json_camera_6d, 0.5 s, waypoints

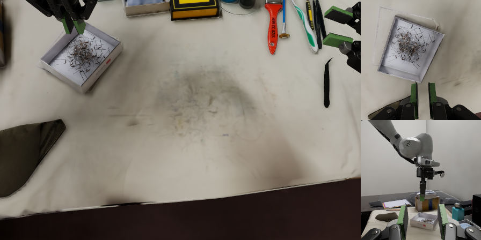R 243 -149 717, -94 -26 -21, 17 -91 39, 44. L -193 -175 827, 10 47 88, 98 12 -17, 17. Camera 841, 2 -39 -92
{"right": {"position": [0.243, -0.149, 0.717], "rotation": [0.291, -0.332, -0.897, 0.165, -0.906, 0.389], "gripper": 0.044}, "left": {"position": [-0.193, -0.175, 0.827], "rotation": [0.181, -0.876, 0.447, 0.979, 0.116, -0.170], "gripper": 0.017}}

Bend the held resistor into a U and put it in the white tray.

{"right": {"position": [0.243, -0.150, 0.717], "rotation": [0.293, -0.328, -0.898, 0.169, -0.907, 0.386], "gripper": 0.044}, "left": {"position": [-0.198, -0.164, 0.819], "rotation": [0.172, -0.872, 0.459, 0.982, 0.117, -0.147], "gripper": 0.017}}
